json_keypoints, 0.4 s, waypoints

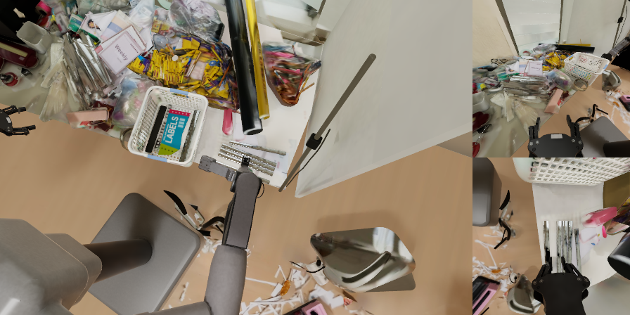R 548 -242 22, 32 21 -92, 91 20 36, 22. L 266 424 150, 75 -33 -57, -39 -92 1, 70. Camera 358 -348 1064, 19 13 -97, 55 -83 -1
{"right": {"points": [509.1, -267.2, 133.2, 528.2, -246.3, 14.7, 566.9, -238.0, 30.0]}, "left": {"points": [175.2, 462.8, 218.1, 247.9, 382.0, 150.1, 283.3, 465.2, 149.2]}}

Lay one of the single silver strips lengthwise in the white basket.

{"right": {"points": [520.5, -269.7, 145.8, 518.8, -254.3, 24.9, 560.4, -245.3, 33.2]}}
